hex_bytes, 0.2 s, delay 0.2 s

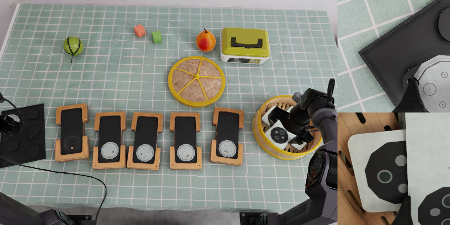R 393 831 297, -1 100 -1, 67 0 -74, 73. L -535 815 325, 11 95 29, 93 0 -37, 52. Camera 872, 1 91 40, 100 -1 0

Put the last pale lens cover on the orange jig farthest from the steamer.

80080080080080080060283496E8107D27F484F991
